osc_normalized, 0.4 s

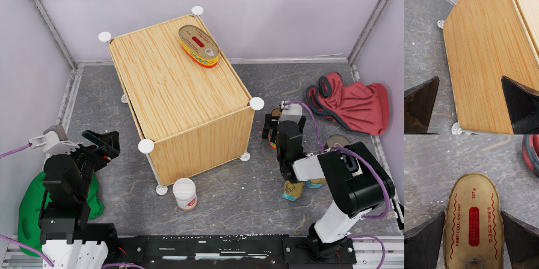R 399 -232 70, 95 -9 -30, -9 -100 1, 71. L 237 292 254, 98 4 -20, 15 -82 56, 84. Camera -156 1 961, 50 3 -86, 1 -100 -3

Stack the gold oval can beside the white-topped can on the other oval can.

[0.000, 0.000, 0.005, 0.000, 0.000, 0.000, -0.23, 0.000, 0.000, 0.000, 0.000, 0.000, 0.000, -1.00]
